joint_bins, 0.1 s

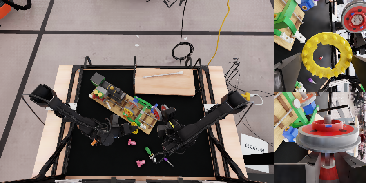R joints 33 102 75 -66 63 13, -41 -116 195, 76 46 -45, 46 10 88, 16. L joints -31 95 52 7 -44 -104, -113 39 170, 30 -86 -42, -7 -46 89, 64. Camera -297 6 1043, 41 1 -91, 1 -100 -1

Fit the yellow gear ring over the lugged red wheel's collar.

128 128 128 128 128 128 0 129 129 129 130 126 128 169
